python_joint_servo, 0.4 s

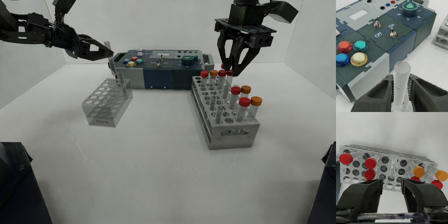R joints 31 2 33 -3 56 108, 271 -135 150, 0 0 -100, -97 -25 0, 29. L joints 8 9 51 78 -53 -32, 369 184 163, 54 -72 -43, -80 -60 0, 13. Camera -117 8 313, 80 2 -60, 1 -100 -2
right.servo_j([0.540, 0.026, 0.576, -0.045, 0.973, 1.888])
right.gripper.move(0.029)
left.servo_j([0.132, 0.150, 0.886, 1.363, -0.932, -0.567])
left.gripper.move(0.013)

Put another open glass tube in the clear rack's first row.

right.servo_j([0.540, 0.036, 0.589, -0.044, 0.953, 1.883])
left.servo_j([0.125, 0.175, 0.884, 1.361, -0.928, -0.540])
left.gripper.move(0.000)
